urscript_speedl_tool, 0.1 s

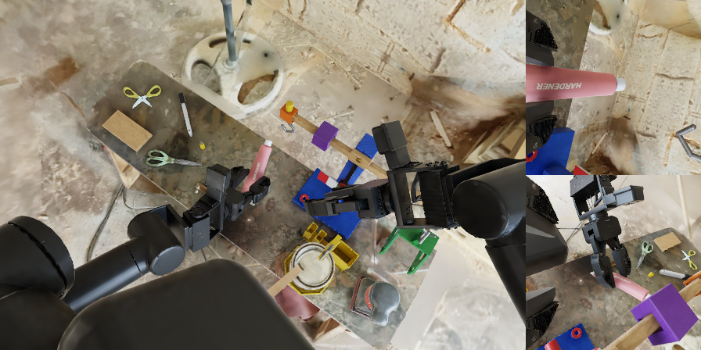R 113 682 207, -65 74 20, 73 52 44, 59. L -20 860 329, 49 52 70, 86 -18 -47, 40. Camera 995, 0 93 36, 100 0 0

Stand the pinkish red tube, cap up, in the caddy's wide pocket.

speedl(in_tool([0.000, 0.000, 0.000, 0.00, 0.00, 0.00]), a=5) # right
rq_move(77) # right
speedl(in_tool([0.031, 0.186, -0.117, -0.42, 0.51, 0.09]), a=5) # left
rq_move(255) # left
